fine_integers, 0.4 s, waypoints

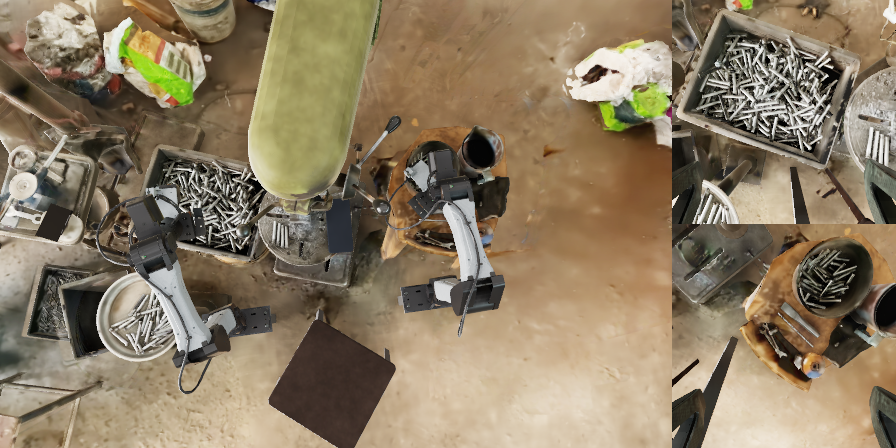R 283 -307 898, 22 -4 -98, 57 -81 16, 98. L 277 360 1033, 49 1 -87, 0 -100 -1, 98. Camera -3 1 2137, 19 -2 -98, -13 -99 0
28314,-30713,89828,28745,9356,2962,9820,27678,36032,103338,-30319,23,-7869,9820

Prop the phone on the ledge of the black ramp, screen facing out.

24969,-27398,82548,25075,16008,474,9820,27678,36032,103339,-30318,23,-7870,9820
